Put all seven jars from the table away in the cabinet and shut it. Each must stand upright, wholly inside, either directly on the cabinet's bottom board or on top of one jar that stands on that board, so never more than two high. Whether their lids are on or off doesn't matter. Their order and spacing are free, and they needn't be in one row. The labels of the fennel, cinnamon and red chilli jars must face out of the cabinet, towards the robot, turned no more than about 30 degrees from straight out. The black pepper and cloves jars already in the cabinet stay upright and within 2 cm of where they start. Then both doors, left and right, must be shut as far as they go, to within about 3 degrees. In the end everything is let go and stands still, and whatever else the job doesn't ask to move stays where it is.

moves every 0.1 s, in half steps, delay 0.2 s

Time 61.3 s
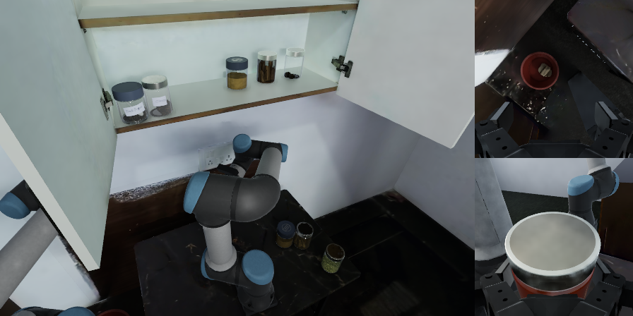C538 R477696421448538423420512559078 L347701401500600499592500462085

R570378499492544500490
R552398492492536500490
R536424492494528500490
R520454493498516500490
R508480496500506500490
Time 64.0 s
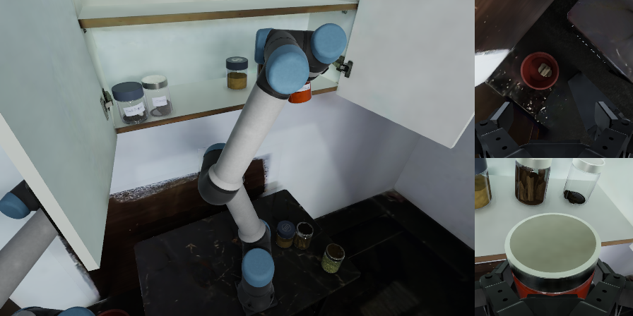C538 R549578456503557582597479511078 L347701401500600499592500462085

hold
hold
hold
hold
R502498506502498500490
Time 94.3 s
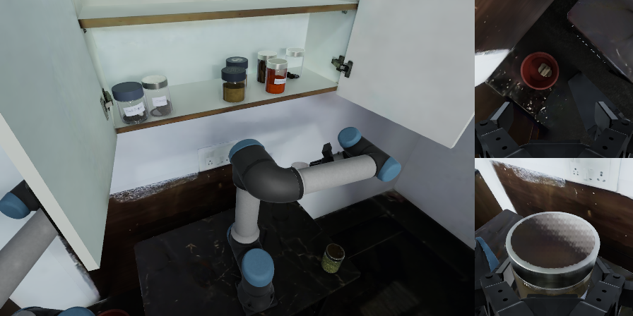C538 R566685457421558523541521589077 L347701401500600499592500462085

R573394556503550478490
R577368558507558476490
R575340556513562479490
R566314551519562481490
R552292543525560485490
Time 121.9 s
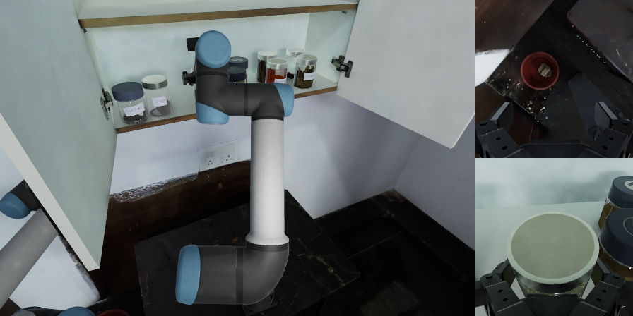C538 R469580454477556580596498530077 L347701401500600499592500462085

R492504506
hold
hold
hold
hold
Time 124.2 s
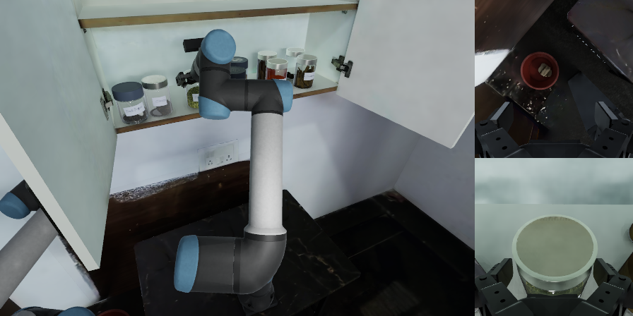C538 R464582456467558575591500541085 L347701401500600499592500462085

R507482484
R502490492
R500496498
hold
hold
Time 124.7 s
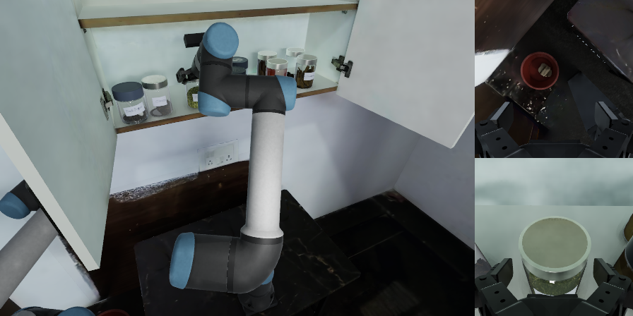C538 R466578453467558575591500541085 L347701401500600499592500462085

hold
hold
R502484492502498502500
R505450478506494506500
R504418464510490508500
R500420466512492509500
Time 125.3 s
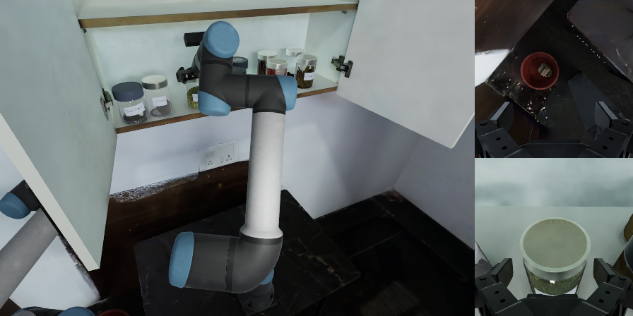C538 R466576452466557575591500542085 L347701401500600499592500462085

R499456482508496504500
R500488496
hold
hold
hold
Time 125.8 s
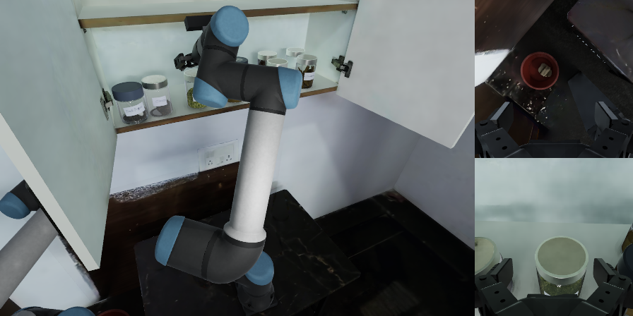C538 R466565447460551576589502545085 L347701401500600499592500462085

R502500504500500502500
R507500518502502506500
R516500537503506514500
R529498557507508522500
R545496570511510529500
R560494579514510533500
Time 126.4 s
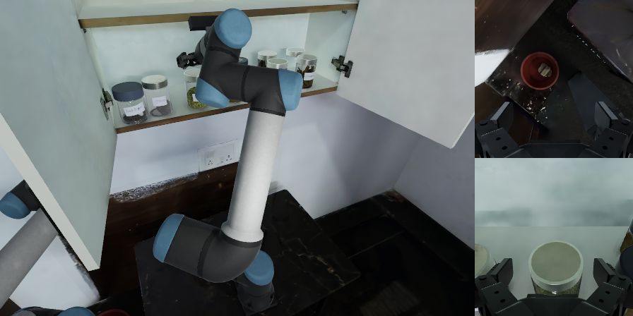C538 R468565451459548578590506544085 L347701401500600499592500462085

R576494580516512535500
R595492575520512537500
R609492565522514535500
R620494550526512533500
R625496532529512531500
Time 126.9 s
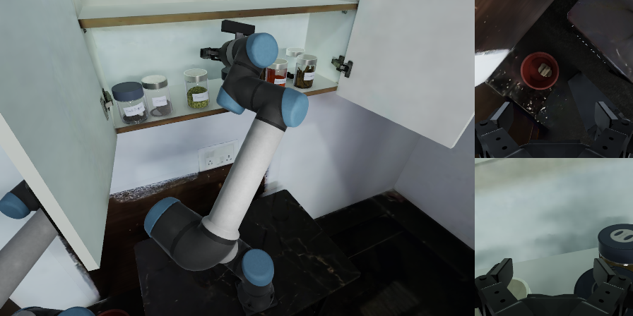C538 R484564468456526586589524538085 L347701401500600499592500462085

R626498512529510527500
R618500498529508523500
R607502485527508517500
R593504476523506515500
R575506472520504511500
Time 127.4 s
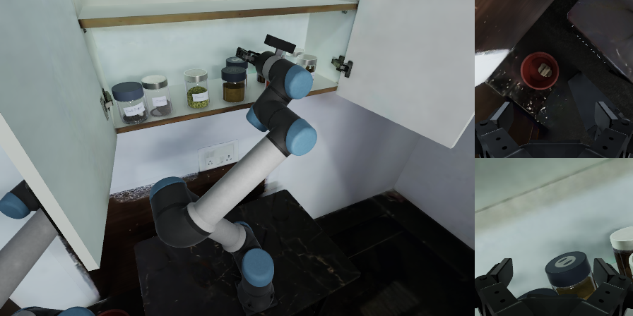C538 R511563473461497592586536537085 L347701401500600499592500462085

R555506475516502509500
R533504484510502504500
R514502493
R504502498
hold
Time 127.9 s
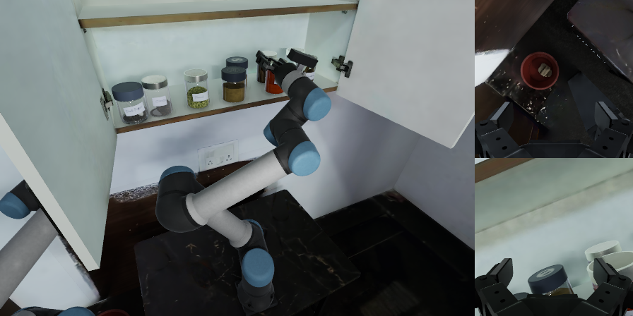C538 R525564468464483592584537540085 L347701401500600499592500462085

hold
hold
R516504501500498508500
R558518507497492528500
R619540518493482558500
R679572531490474590500
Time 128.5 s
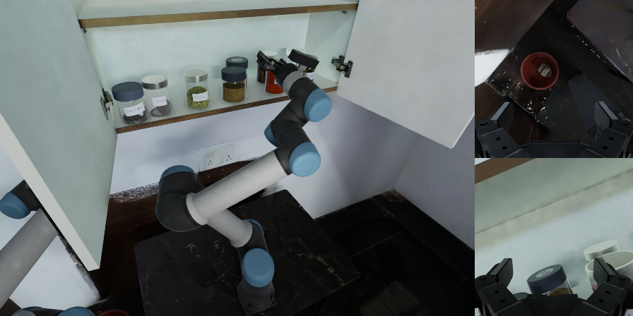C538 R526564468464482592583539540085 L347701401500600499592500462085

R720608543486466615500
R746650556486460633500
R662610540490472592500
R660638548489470598500
R669682558489466614500
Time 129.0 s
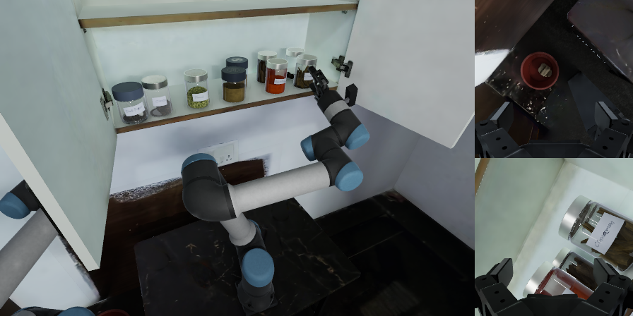C538 R569585476466462586522586547085 L347701401500600499592500462085

R652668553489470602500
R630684554491472600500
R619720558491472608500
R606698553491476596500
R576696544492478590500
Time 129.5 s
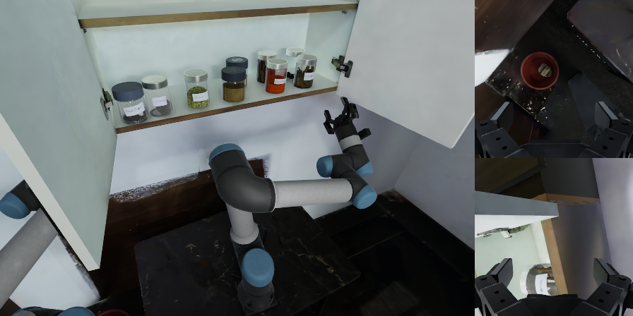C538 R600621487482448583447577537085 L347701401500600499592500462085

R556702541494480590500
R560758547493476610500
R532702534494484584500
R513628521496490552500
R504560510497496524500
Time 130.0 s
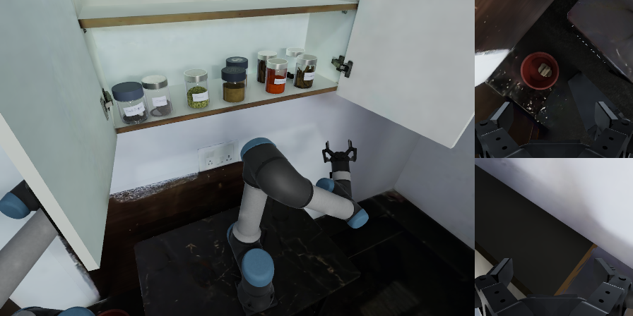C538 R619675498511450586402511519085 L347701401500600499592500462085

R500518504
R498504502
R498504502
R498504502
hold
hold
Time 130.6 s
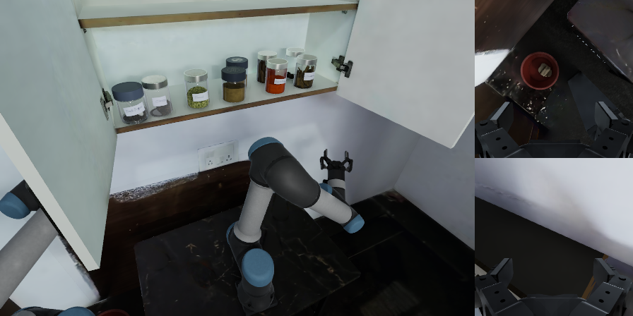C538 R619682499515452587402501517085 L347701401500600499592500462085

hold
R510488502504502496500
R536452504511506484500
R568398501523512469500
R594346496534516456500
R603308485545520444500
R593284472553520438500
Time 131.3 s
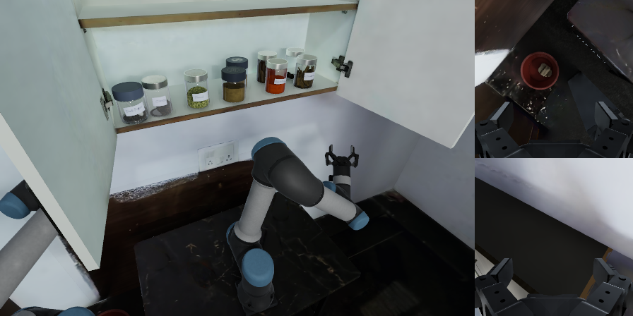C538 R627671499512443581403511522085 L347701401500600499592500462085

R572280455559520435500
R547292442563516435500
R523316431561512435500
R502348426557506441500
R487384429548504450500
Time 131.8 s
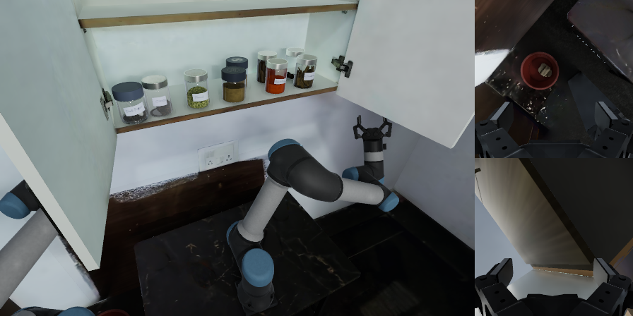C538 R643625491487414549421539547085 L347701401500600499592500462085

R483422441538502462500
R488456461525500477500
R497482482511500488500
R500494494
hold
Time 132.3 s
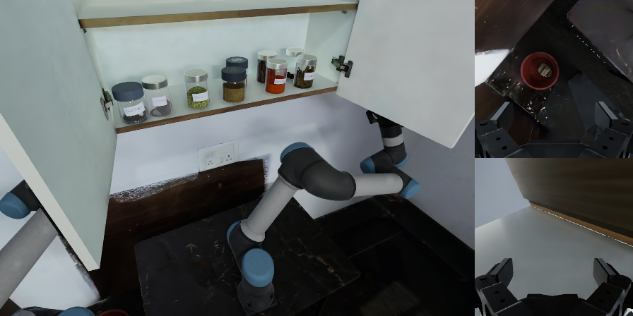C538 R641604479459411522435545561085 L347701401500600499592500462085

hold
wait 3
R500490490506500496500
R501472474521496485500
R500454452537492472500
R495454438548488462500
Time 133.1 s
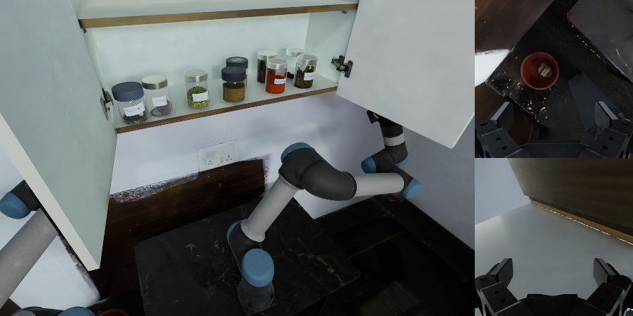C538 R641602478457412520436545563085 L347701401500600499592500462085

R491468436546488464500
R490486453533490474500
R495496478515494489500
hold
hold
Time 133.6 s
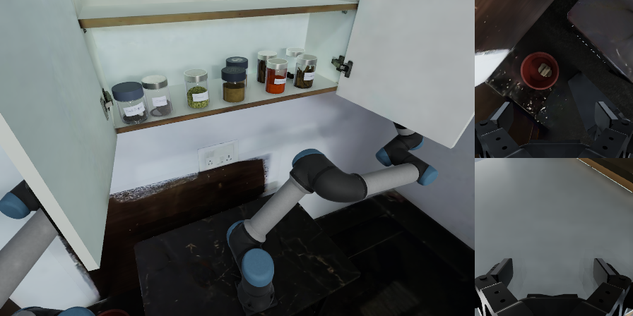C538 R640595466437423491442539571085 L347701401500600499592500462085

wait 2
L502498498500498498500
L508496490500496490500
L519488481503490480500
L531480471504486468500
L542468466506482460500
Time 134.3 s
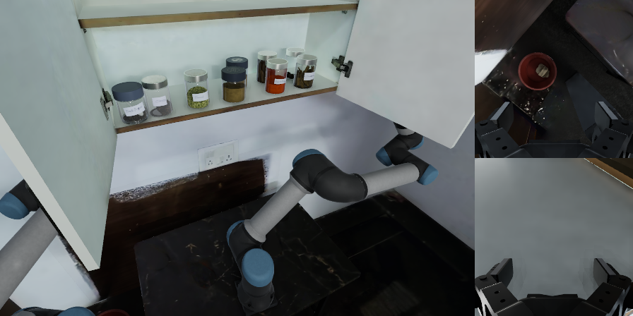C538 R639595465437423490441539571085 L348701400503600499593497463085

L550458464508480452500
L556442463512478449500
L558430465515476443500
L558414467517476441500
L556402469519476439500
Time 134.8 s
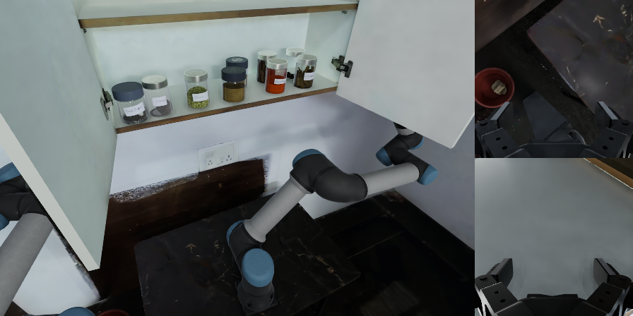C538 R639595466437423490441539571085 L358691393536593509591467475085

L551392470523478441500
L545388472525478445500
L537388474524482449500
L531390473524484455500
L523400475522486459500
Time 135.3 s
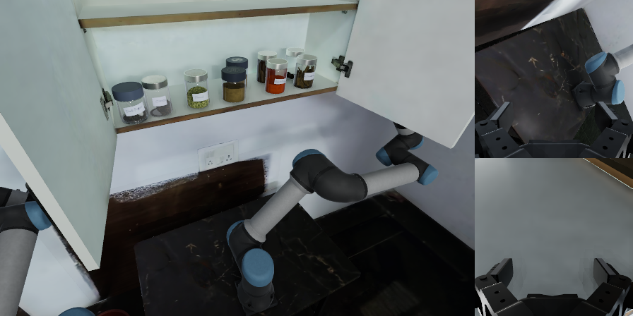C538 R639595466437423490441539571085 L370668386570565531571432481085

L517414479520488467500
L509436482515492475500
L505460488511496486500
L502484494504498494500
L500496498
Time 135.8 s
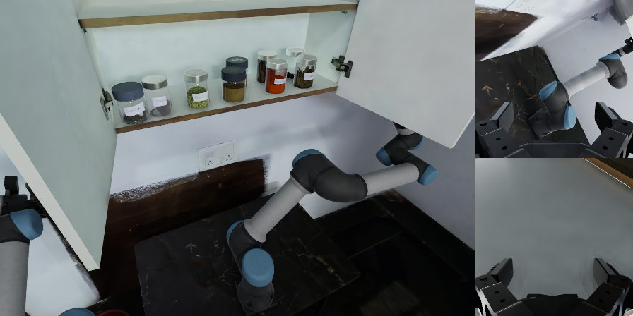C538 R639595466437423490441539571085 L374648381581537546552418475085

hold
hold
hold
hold
L506494500502502498500
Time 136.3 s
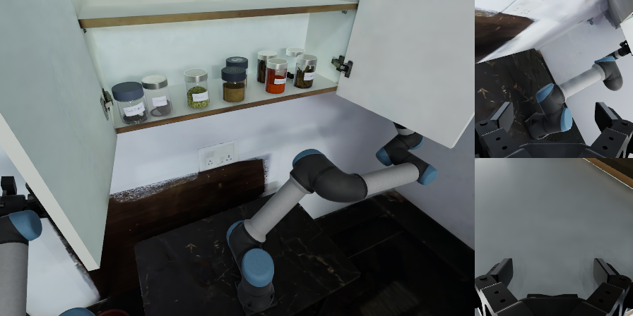C538 R639595466437423490441539571085 L374648381581536547551418474085

L518482499504508492500
L538466496511516484500
L556446493515524477500
L569430487520532469500
L573412481520536461500
L571400475522538453500
L565390471523538447500
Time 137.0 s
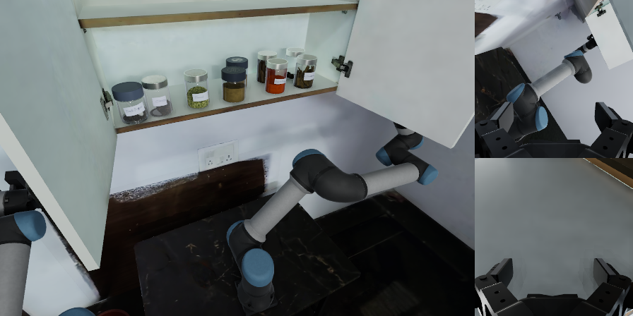C538 R639595466437423490441539571085 L385637379592518536532415459085

L555384471523538443500
L541382472519536441500
L525382475515532441500
L511388480511528440500
L498398490507524440500
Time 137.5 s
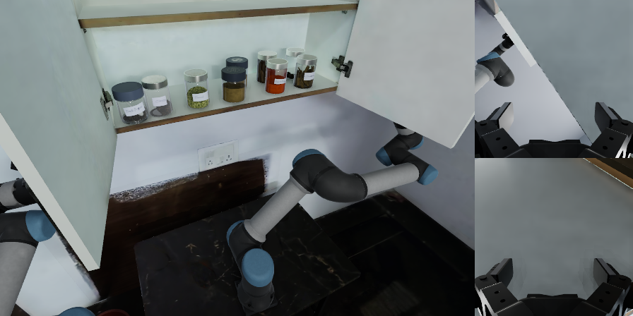C538 R639595466437423490441539571085 L398608372595468504476422442085

L492408500503520444500
L486422507498516450500
L483438513496512458500
L483454515496508464500
L487468515495506474500
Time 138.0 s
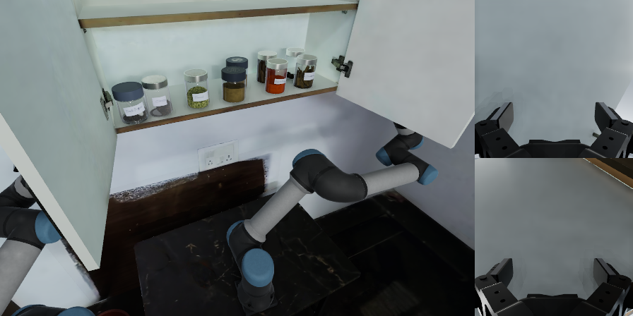C538 R639595466437423490441539571085 L396589371575435491441440446085

L493482512495504484500
L498494506496502494500
hold
hold
hold
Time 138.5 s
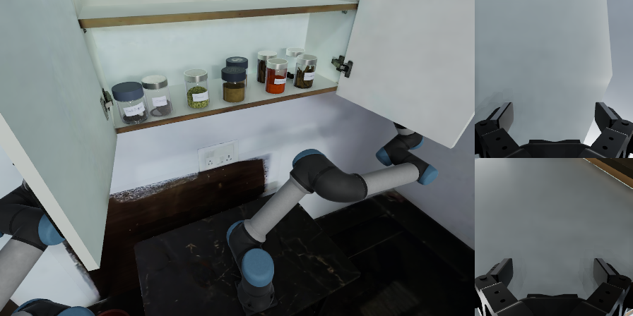C538 R639595466437423490441539571085 L394583373563423490430449450085

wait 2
R490502496500502500500 L514502501500492500500
R482502489500506500500 L524502497500486500500
R477502483500508500500 L532500494502480500500
R479500481500508500500 L532498492502482500500
R485500485 L524496493502486500500
R485500487500504500500 L524496495500486500500
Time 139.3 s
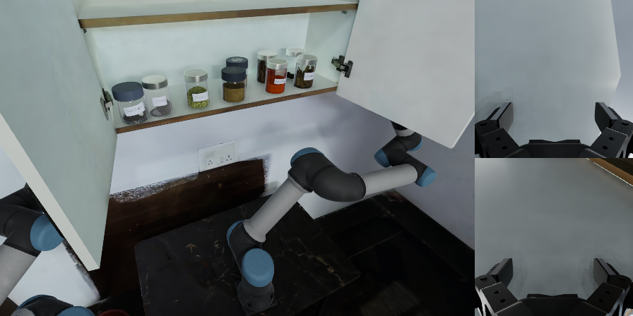C538 R636595464437423492443539572085 L398584373564424496435448444085

R481500485500506498500 L524496497500484500500
R477500481500508498500 L530494495502482498500
R477500481502508500500 L530494497502482498500
R483500485 L522494497502486498500
R483500487500506500500 L522496499500486500500
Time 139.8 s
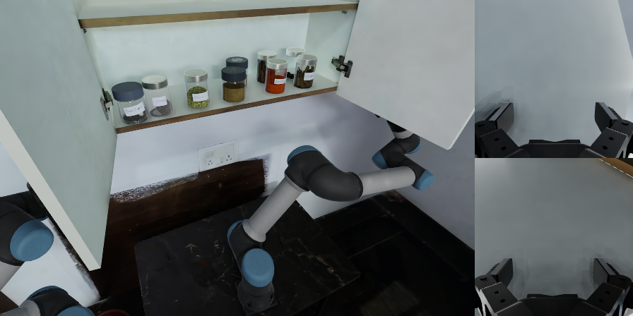C538 R632595461436423494446539574085 L405584372564424504443448437085

R479500487500506498500 L524496499500484500500
R475500485500508498500 L530496501500480500500
R473500485502508500500 L530496501502480498500
R483500487 L522496501502486498500
R480500489500506500500 L522494503500486498500
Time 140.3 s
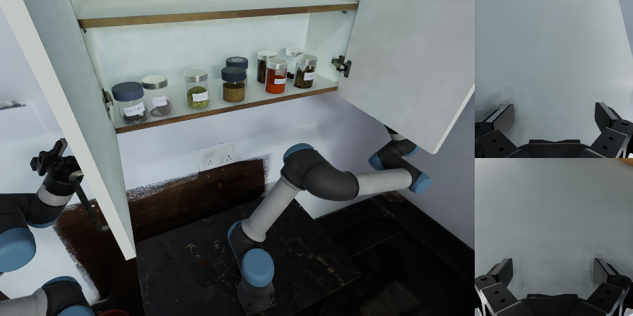C538 R627595459436423497449539577085 L411584373563424513452448430085

R478500491 L522494505500484500500
R473500489500508498500 L528494507500482500500
R473502489500508498500 L528496507502480500500
R480500491500506500500 L520496505500486498500
R480500493500504500500 L520496507500486498500
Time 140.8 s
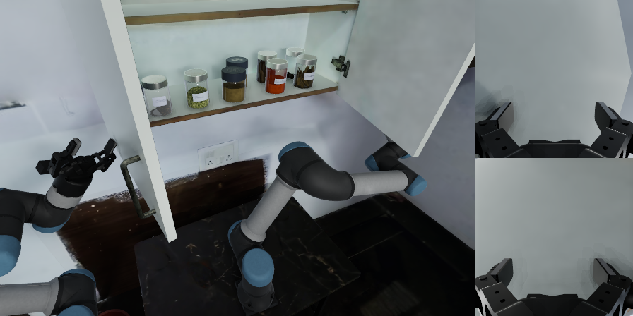C538 R621595457436423499452539579085 L417584374561424520461448424085

R478500495500506500500 L522498511500486500500
R470500495500508498500 L529498513500480500500
R470500495500508500500 L529498513500480500500
R480500493 L520498509500486498500
R480502495502506500500 L517498513500486500500
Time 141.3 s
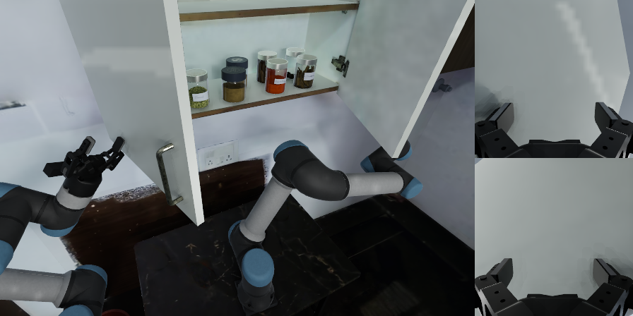C538 R616595456436423502456539581085 L423584376558424528471449419085

R478500497500506498500 L521500515500484500500
R472500499500508500500 L529500519500480500500
R472500499500508500500 L529500519500480500500
R480502499 L521500513500486500500
R478500499 L521500515500486500500
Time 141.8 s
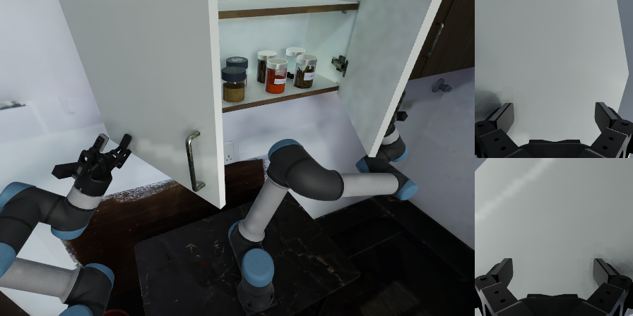C538 R610595455437423505460539583085 L428584380553423536483449416085

R476500503500504498500 L521500517500486500500
R470500503500508498500 L529500523500482500500
R470500505500508500500 L527500523500480500500
R478500503 L521500515500486500500
R480500505500504500500 L517502517498486500500
